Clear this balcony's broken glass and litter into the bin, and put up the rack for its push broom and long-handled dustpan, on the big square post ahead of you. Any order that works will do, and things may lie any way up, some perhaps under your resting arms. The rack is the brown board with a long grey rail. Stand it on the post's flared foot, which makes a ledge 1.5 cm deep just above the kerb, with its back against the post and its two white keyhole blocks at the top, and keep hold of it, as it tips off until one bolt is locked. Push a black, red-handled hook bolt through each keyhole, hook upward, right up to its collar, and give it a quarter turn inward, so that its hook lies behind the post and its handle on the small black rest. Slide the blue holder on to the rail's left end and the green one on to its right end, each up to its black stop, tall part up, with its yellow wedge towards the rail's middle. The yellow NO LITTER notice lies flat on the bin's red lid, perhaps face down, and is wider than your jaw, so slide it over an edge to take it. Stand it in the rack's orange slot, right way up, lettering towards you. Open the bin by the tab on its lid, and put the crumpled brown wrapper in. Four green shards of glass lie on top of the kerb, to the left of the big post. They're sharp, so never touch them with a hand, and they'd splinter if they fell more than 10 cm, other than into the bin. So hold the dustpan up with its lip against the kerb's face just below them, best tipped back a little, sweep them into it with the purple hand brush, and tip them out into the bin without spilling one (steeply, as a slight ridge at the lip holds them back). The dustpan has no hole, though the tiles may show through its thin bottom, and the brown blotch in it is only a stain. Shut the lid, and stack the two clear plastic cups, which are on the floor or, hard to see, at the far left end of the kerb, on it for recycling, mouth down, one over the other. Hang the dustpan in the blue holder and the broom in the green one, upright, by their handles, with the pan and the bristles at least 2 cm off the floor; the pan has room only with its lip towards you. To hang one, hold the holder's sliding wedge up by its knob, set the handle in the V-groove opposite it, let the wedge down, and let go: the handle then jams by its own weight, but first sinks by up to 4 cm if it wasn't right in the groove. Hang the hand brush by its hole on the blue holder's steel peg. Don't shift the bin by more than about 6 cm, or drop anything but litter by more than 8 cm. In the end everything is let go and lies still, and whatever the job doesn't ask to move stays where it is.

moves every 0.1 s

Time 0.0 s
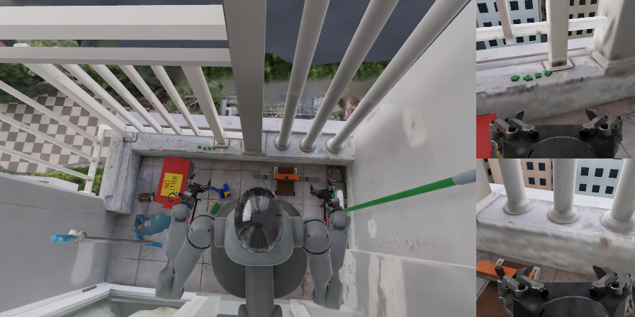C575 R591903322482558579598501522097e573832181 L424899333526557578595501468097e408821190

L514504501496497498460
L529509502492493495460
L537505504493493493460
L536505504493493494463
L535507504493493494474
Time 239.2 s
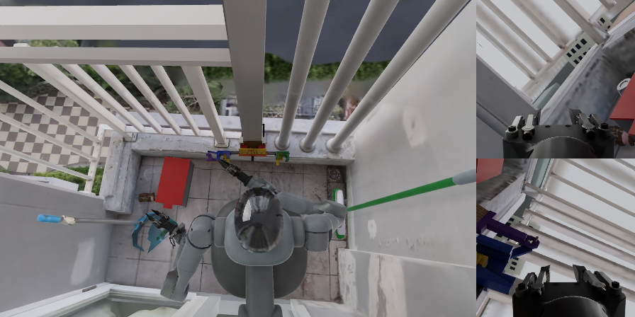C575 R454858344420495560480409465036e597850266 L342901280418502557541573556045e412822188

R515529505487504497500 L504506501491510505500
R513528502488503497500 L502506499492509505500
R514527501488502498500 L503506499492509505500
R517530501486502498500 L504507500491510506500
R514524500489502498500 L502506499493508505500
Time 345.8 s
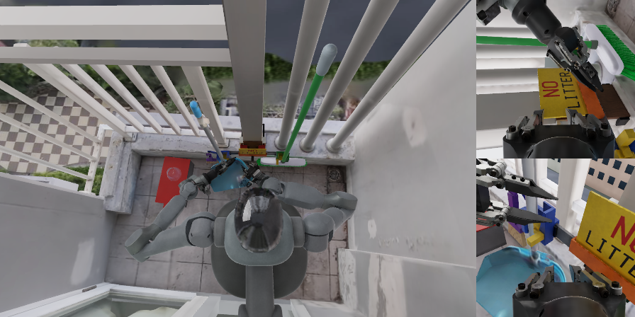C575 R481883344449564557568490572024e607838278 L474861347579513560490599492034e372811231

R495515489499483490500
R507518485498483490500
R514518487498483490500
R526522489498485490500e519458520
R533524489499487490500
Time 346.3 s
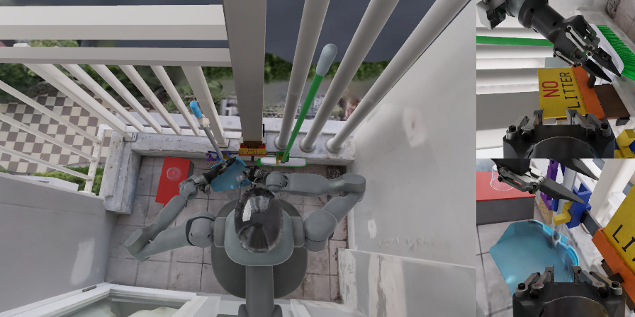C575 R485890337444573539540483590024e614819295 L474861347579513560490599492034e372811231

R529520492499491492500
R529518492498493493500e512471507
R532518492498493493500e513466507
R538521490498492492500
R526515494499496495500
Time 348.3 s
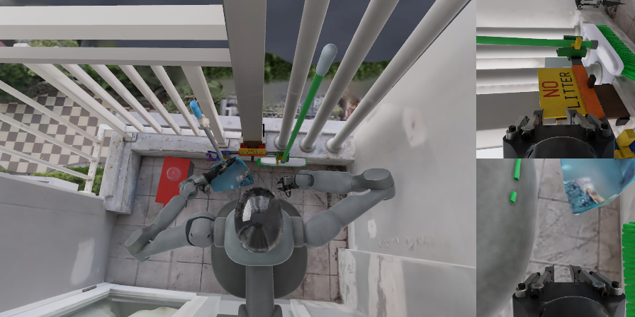C575 R535914314460592503493493600024e630786292 L474861347579513560490599492034e372811231

R524510493498498496500
R523509491498497497500
R528511487497495496500
R536515484496495495500
R523509492498498497500
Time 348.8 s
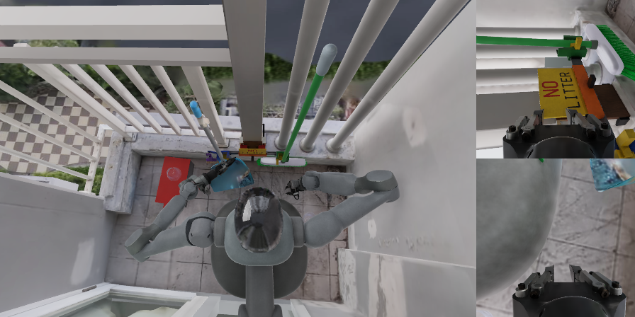C575 R546919308465593496484498599024e631783290 L474861347579513560490599492034e372811231

R523509491498498497500
R527511486497495496500
R534514482496494495500
R522509490497497497500
R522509489497497497500
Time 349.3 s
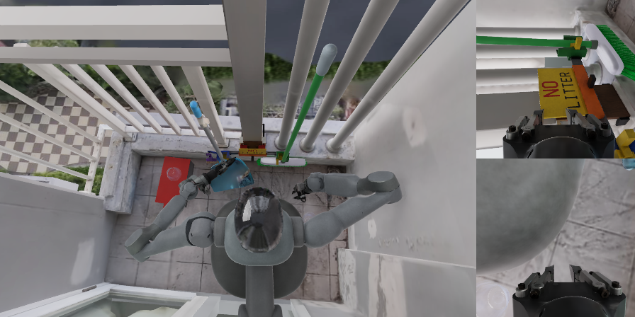C575 R558924300471595488476505597024e632782288 L474861347579513560490599492034e372811231

R526511485497495496500
R532514480496494495500e505503491
R521509488498497497500e505504491
R520508489498498498500
R524510484497495497500
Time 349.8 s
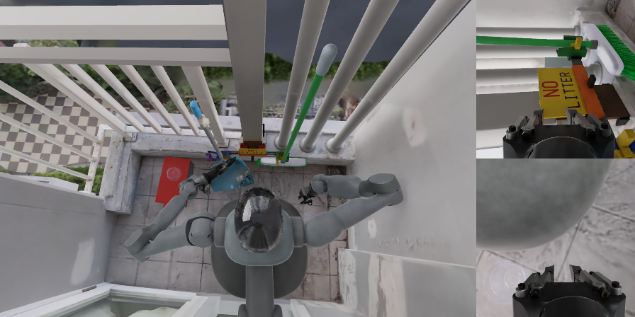C575 R569928292477595480467511594024e633782287 L474861347579513560490599492034e372811231

R529513480496494496500
R520509486497496497500
R517508488497497498500
R515507489498496498500
R515507489498497498500
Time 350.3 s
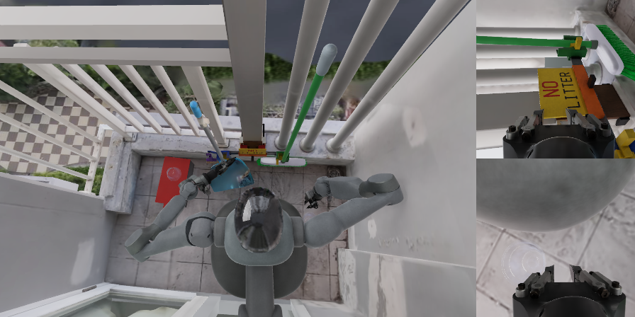C575 R578932286482595474460517590024e633783287 L474861347579513560490599492034e372811231

R511506490498498498500e502504496
R511505492498498498500
R508504495
R508504497500499499500
R508504495
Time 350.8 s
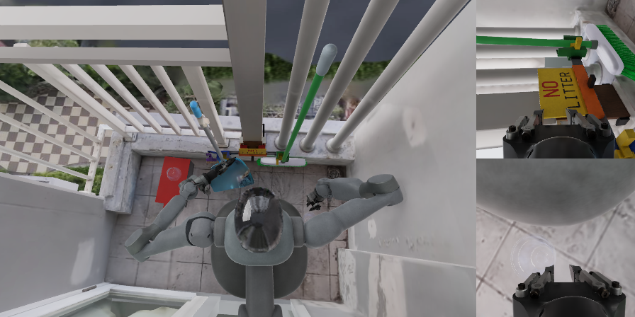C575 R581934282485595471456520588024e633784286 L474861347579513560490599492034e372811231

R507503495499499499500
R507503495
R506503496
R504502498
R503502499
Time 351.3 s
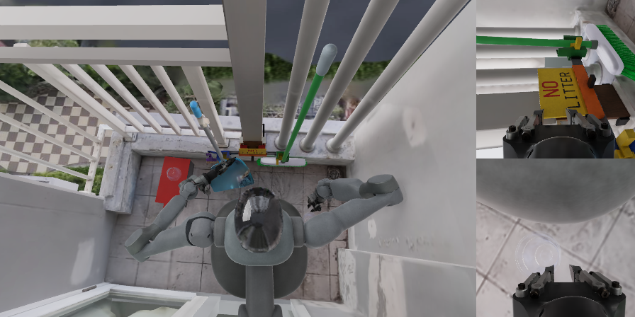C575 R583935280486594470456521587024e633784286 L474861347579513560490599492034e372811231

R502502500
R502501500
R502501500
R502501500
R502501500
R502501500
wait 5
R498509496
R497517492
R497512493
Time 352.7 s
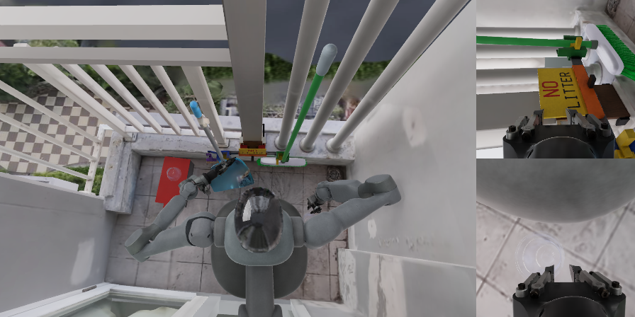C575 R583939278486594470456521587024e633787287 L474861347579513560490599492034e372811231

R497510497
R496512497
R497510496
R498508498
R498508499
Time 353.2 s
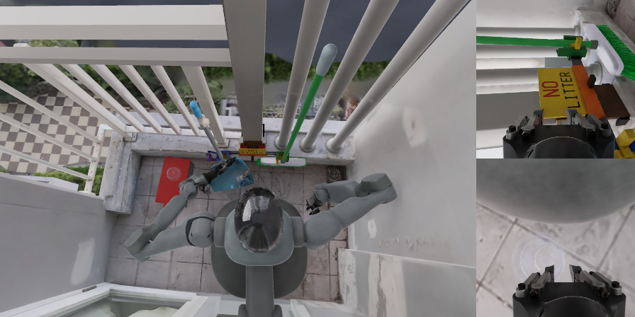C575 R582944277486595470456521587024e631791289 L474861347579513560490599492034e372811231

R498507498
R498504499
R498504499
R498506498
R498507498
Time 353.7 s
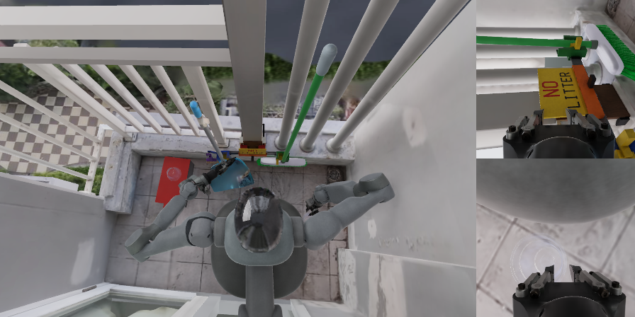C575 R582946276486595470456521587024e630793290 L474861347579513560490599492034e372811231

R498506499
R498503500499499500495
R498501500499499500495
R498500500500500500490e501502497
R498500500500500500490e502502496
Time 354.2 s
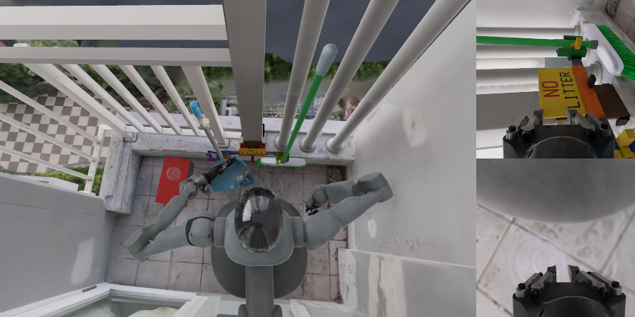C575 R582948276487594470456521587016e629795291 L474861347579513560490599492034e372811231

R499499499500500500492
R499499500500500500494
R499499499499500500495
R499499499499500500495
R499500500500500501495
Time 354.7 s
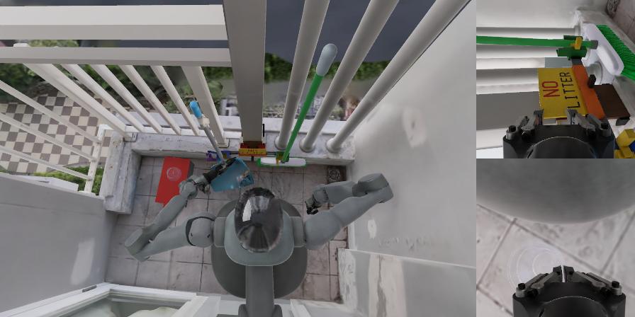C575 R582948275487594470456522587003e629795290 L474861347579513560490599492034e372811231

hold
hold
hold
R500500500500500500505
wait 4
R500488500 L502501486499494501540
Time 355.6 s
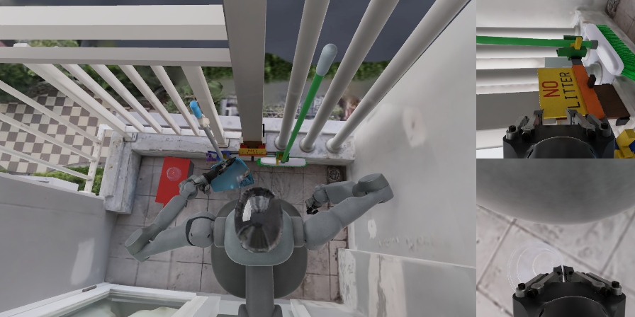C575 R582947275486594470456521587002e630794289 L474862347578513562489599492040e373810230

R499477500 L505503472498488502540
R499479499 L509502469497492501540
R498479498500499500500 L505498471498491501522
R499476500500497499500 L498498469499488502510
R497480500 L502500471498491500500
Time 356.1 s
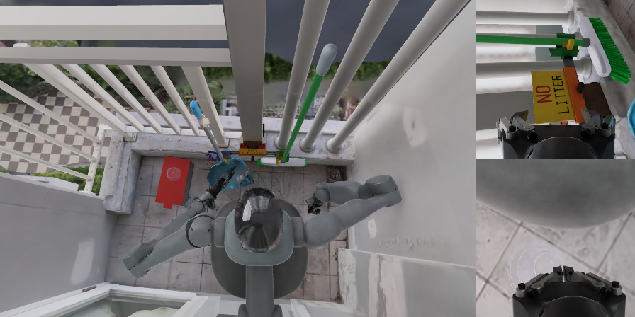C575 R581936276488595470454521586002e633787286 L474863332564518575487598487084e375804215

R495485504501492500500e502494497 L508500481498490500500
R494486509502484499500e498495506 L515502483498486501500
R488486516504482499500 L514501486498492499500
R486486517504481499500 L507498495
R484487515504481499500
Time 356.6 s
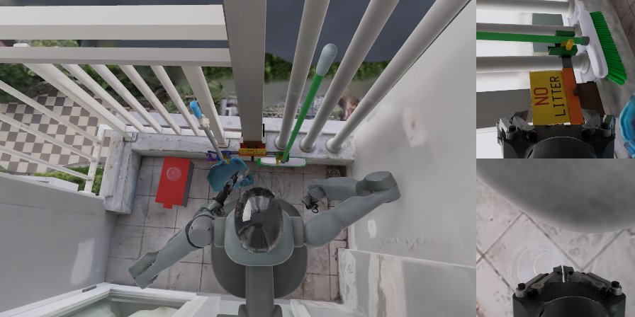C575 R578930283498597474432518572002e631784291 L478863326553520582488598483084e381806206

R483487516504481500500
R480488517504481500500
R479488519505481499500
R474489520506481500500e483500522
R470491520506482501500e483502520
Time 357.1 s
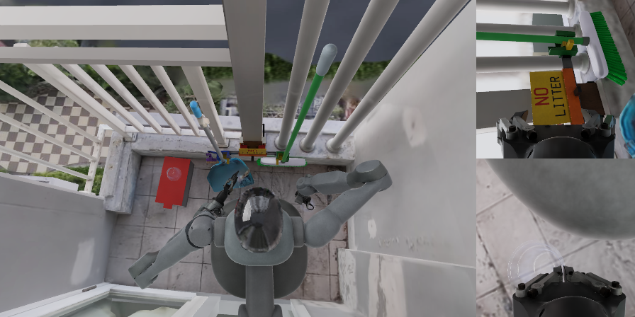C575 R570925293506598483414514549002e624782301 L478863326554520582489598483084e381806206

R478494513504489501500
R478494512505490502500
R474492516507487502500
R477492513505489502500
R476491513506490503500
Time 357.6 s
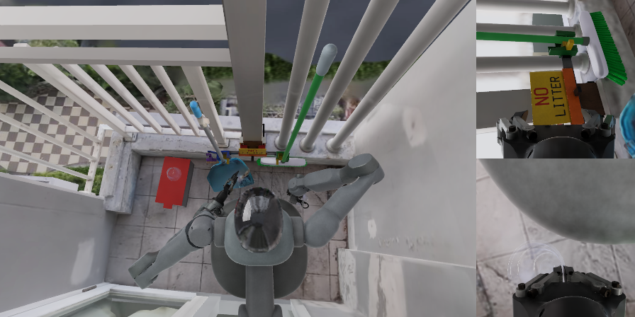C575 R558921302505600496405506531002e617782309 L478863326554520582488598483084e381806206

R473489516508488504500
R476490511506490504500
R476489510507492506500e499499501
R472486512509491508500e503498498
R477487507506493506500
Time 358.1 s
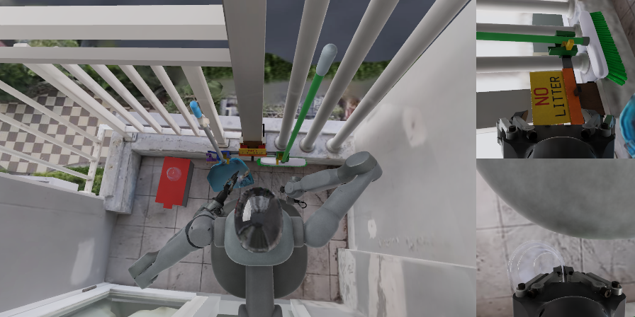C575 R545916309494599511401493514002e615780310 L478863326554520582488598483085e381806206

R478486507505494507500
R473482511506492509500
R476483509505493508500
R476482508503494508500
R474479509502493510500
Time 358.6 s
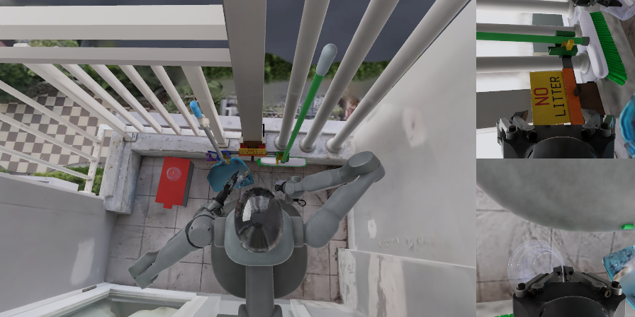C575 R532908314477596517403477500002e617777309 L478863326554520582488598483085e381806206

R472477512503493511500e512494489
R475477511503494511500e514496486
R474475510503494512500
R480479509502495510500
R481479508502494512500
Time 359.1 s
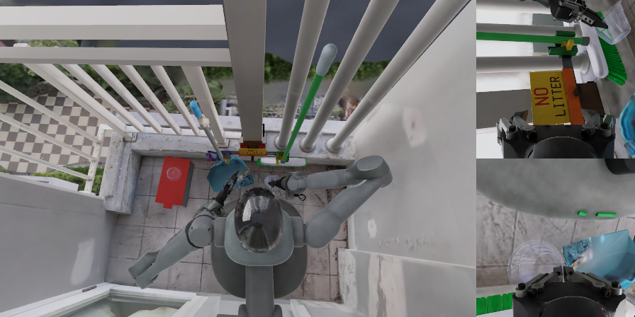C575 R518897318455588517411457487002e622774303 L478863326554520582488598483085e381806206

R479476510503493514500
R489484509502497509500
R488483508502496510500e511502486
R481477508502493515500
R482475511503494517500
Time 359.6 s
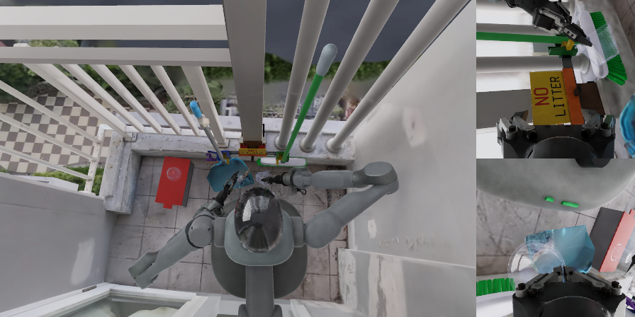C575 R508885322433573514426437475002e627774297 L478863326554520582488598483085e381806206

R484476511503494516500
R484476509502494516500
R484476510503494516500
R485477510503494516500e502513497
R485477509503494517500e500515500
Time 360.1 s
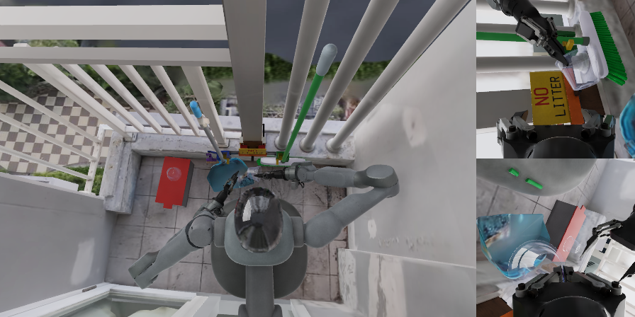C575 R498872325412548507453420463002e629777294 L478863326554520582488598483085e381806206

R492487509502497510500
R494490507502497507500
R490484504502495510500
R490486505502496510500
R494493504502498505500
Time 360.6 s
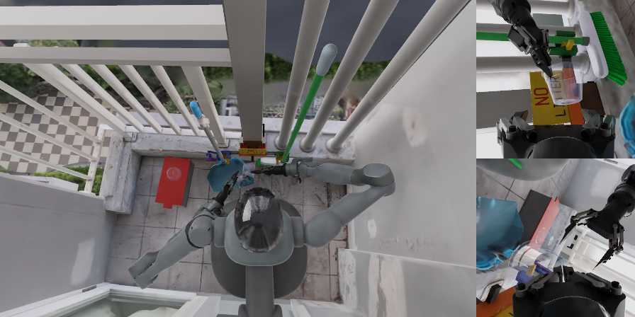C575 R494865328405532502470414458002e627781296 L478863326554520582488598483085e381806206

R495494503501498504500
R494492502501497506500
R494494503501498505500
R495495502501498504500
R495494502501498504500
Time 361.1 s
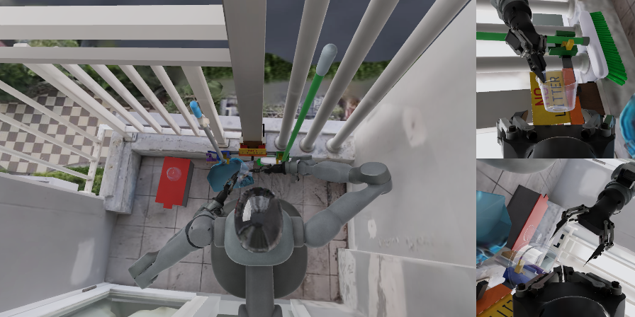C575 R492861329403523499479413455002e626783299 L478863326554520582488598483085e381806206

R496495502501499504500
R495494502501499504500
R496496501500498503500
R497498501
Re501503498
